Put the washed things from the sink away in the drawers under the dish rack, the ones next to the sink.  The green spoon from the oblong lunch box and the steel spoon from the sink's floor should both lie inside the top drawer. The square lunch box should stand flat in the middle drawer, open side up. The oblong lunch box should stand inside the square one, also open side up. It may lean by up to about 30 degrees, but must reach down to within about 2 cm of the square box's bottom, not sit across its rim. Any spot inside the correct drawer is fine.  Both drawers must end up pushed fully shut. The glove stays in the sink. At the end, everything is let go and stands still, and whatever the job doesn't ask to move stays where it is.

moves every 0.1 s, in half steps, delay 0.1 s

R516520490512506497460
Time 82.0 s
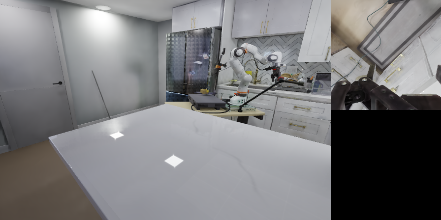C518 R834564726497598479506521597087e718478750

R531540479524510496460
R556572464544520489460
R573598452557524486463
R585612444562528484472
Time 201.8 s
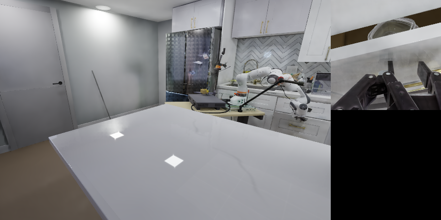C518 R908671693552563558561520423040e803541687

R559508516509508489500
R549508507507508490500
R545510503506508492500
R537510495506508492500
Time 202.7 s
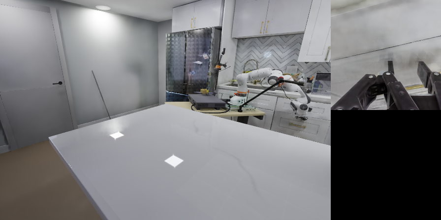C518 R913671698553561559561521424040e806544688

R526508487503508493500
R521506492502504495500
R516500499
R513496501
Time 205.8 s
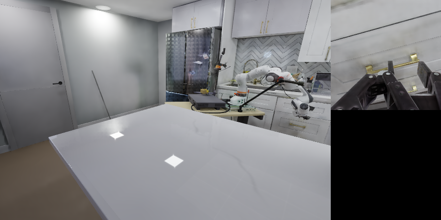C518 R902661680558558558559520421040e797535683

R498504508
R503506503
R507504499
R508504497
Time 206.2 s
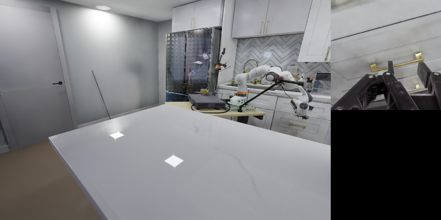C518 R900661681556558558560520422040e796534683

R508504497
R508504497
R508504497
R508504497
R508504497
R508504497
R508504497
R508504497
R505504498
R503504499
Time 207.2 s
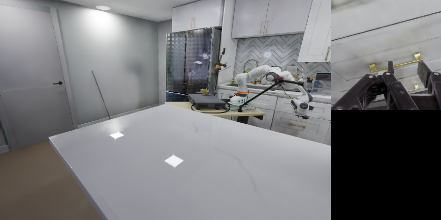C518 R901661681556558558560520422040e796534683

hold
hold
hold
hold
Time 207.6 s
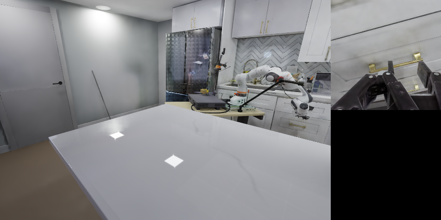C518 R901661681557558558559520422040e797535683

hold
hold
hold
hold
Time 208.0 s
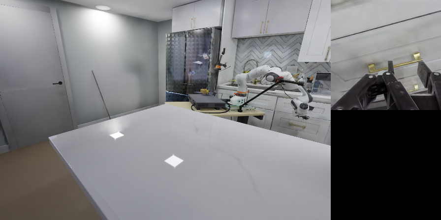C518 R902661681557558558559520422040e797535683

done
